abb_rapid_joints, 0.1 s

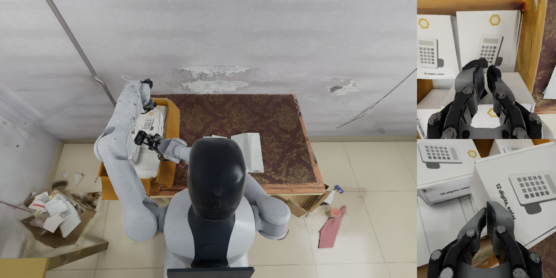R joints 156 108 -154 -79 -64 6 63, 418 310 272, 51 69 -52, 86 -41 29, 0. L joints 136 68 -115 -55 -58 2 -58, 616 315 281, 33 -1 -94, -5 -100 -1, 0. Camera -110 22 1267, 47 -3 -88, -2 -100 2
T_ROB_R: MoveAbsJ [156.2,108.1,-153.6,-79.1,-63.8,6.4,63.5], vmax, fine, tool0;
T_ROB_R: g_MoveTo 0.0;
T_ROB_L: MoveAbsJ [135.8,68.0,-114.9,-55.3,-58.4,1.8,-57.7], vmax, fine, tool0;
T_ROB_L: g_MoveTo 0.0;

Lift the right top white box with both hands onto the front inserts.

T_ROB_R: MoveAbsJ [155.4,108.6,-155.6,-82.3,-65.3,9.5,66.7], vmax, fine, tool0;
T_ROB_L: MoveAbsJ [132.4,66.4,-113.9,-61.8,-58.5,3.4,-59.3], vmax, fine, tool0;
